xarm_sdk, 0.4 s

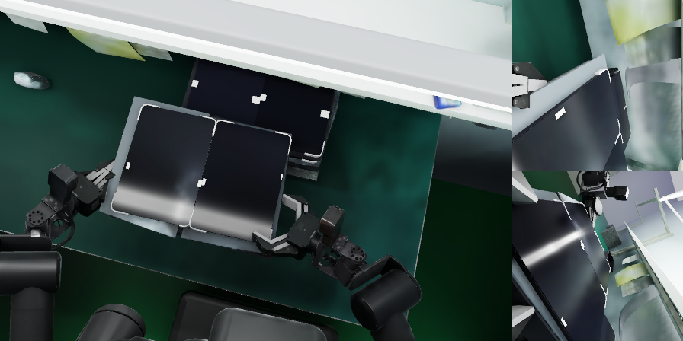R 322 57 231, 31 94 -16, 87 -35 -36, 107. L 343 396 213, 82 -34 -45, -39 -92 -1, 0. Camera 137 24 1300, 24 6 -97, 25 -97 0
right.set_servo_cartesian([322.0, 56.8, 231.0, -114.5, -66.7, 4.6])
right.set_gripper_position(850)
left.set_servo_cartesian([343.2, 396.3, 213.3, -178.4, -63.1, -24.4])
left.set_gripper_position(0)

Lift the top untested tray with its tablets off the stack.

right.set_servo_cartesian([242.7, 142.0, 208.9, -119.7, -64.2, 13.1])
left.set_servo_cartesian([280.4, 460.8, 187.1, -179.6, -58.8, -25.9])
